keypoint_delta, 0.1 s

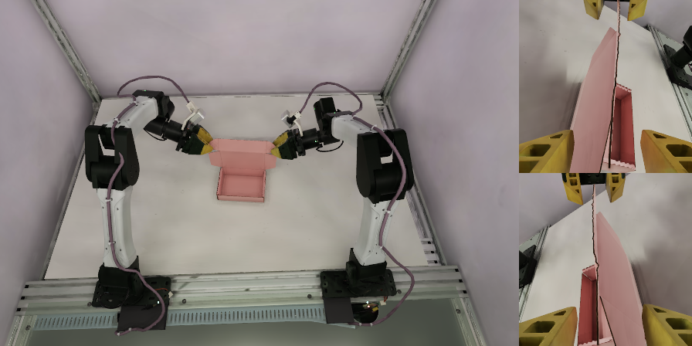R 52 751 557, -94 33 -7, 11 49 87, 41. L -145 748 563, 91 37 -18, 2 -48 -88, 41. Camera 900, 1 85 53, 100 -1 0

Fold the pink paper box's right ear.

R496492494501507510499497494 L504497498502496510504486495
